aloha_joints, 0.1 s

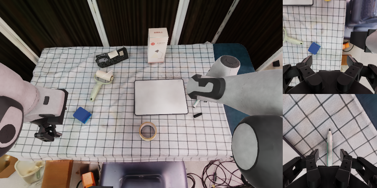R joints -7 27 -2 -125 3 152 -19, 552 -336 37, 0 0 -100, -60 -80 0, 53. L joints 1 -41 1 -153 1 112 44, 332 261 318, 1 0 -100, -100 -4 -1, 85. Camera 198 -31 836, 42 3 -91, 2 -100 -2
[0.018, -0.715, 0.017, -2.665, 0.012, 1.957, 0.768, 1.00, -0.114, 0.467, -0.037, -2.182, 0.044, 2.650, -0.330, 0.62]

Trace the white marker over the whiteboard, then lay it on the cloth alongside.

[0.018, -0.715, 0.017, -2.665, 0.012, 1.957, 0.768, 1.00, -0.105, 0.318, -0.048, -2.196, 0.026, 2.507, -0.316, 0.89]
